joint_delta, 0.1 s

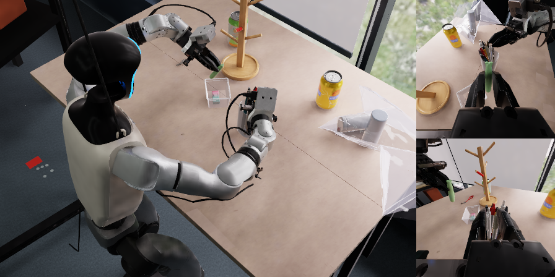R joints -68 -43 58 32 77 -2 32, 419 -20 149, 55 83 -11, 81 -56 -16, 18. L joints -75 61 -44 19 -51 38 -52, 378 102 186, 38 -75 -53, -89 -46 1, 11. Camera -222 -687 1069, 37 52 -77, 81 -58 0

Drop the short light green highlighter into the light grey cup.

R480410464397499592485499 L500502508500491496496489
